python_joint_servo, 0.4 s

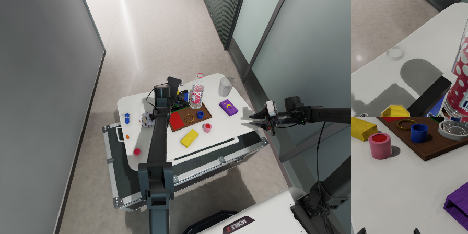R joints -23 107 57 -16 -69 -66, 388 -287 77, 47 81 -34, 86 -50 0, 29. L joints -20 145 130 -11 20 11, 637 7 135, 66 -62 -42, -68 -73 0, 41. Camera 142 209 709, 52 -20 -83, -37 -93 0
right.servo_j([-0.396, 1.872, 0.995, -0.280, -1.199, -1.157])
right.gripper.move(0.029)
left.servo_j([-0.357, 2.529, 2.275, -0.188, 0.354, 0.196])
left.gripper.move(0.041)

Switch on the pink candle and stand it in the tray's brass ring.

right.gripper.move(0.030)
left.servo_j([-0.342, 2.357, 2.033, -0.113, 0.372, 0.207])
left.gripper.move(0.044)
